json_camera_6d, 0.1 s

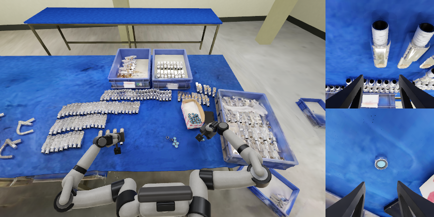R 324 209 1046, 5 59 81, -61 -62 49, 41. L -322 210 1028, -9 11 99, -99 11 -10, 45. Camera 1013, 2 -63 -77
{"right": {"position": [0.324, 0.209, 1.046], "rotation": [-0.788, 0.516, -0.335, -0.614, -0.620, 0.489], "gripper": 0.041}, "left": {"position": [-0.322, 0.210, 1.028], "rotation": [0.119, 0.988, -0.101, -0.989, 0.108, -0.101], "gripper": 0.045}}

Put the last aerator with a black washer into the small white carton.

{"right": {"position": [0.325, 0.210, 1.047], "rotation": [-0.786, 0.517, -0.338, -0.616, -0.617, 0.490], "gripper": 0.043}, "left": {"position": [-0.323, 0.210, 1.028], "rotation": [0.119, 0.988, -0.100, -0.989, 0.109, -0.101], "gripper": 0.046}}
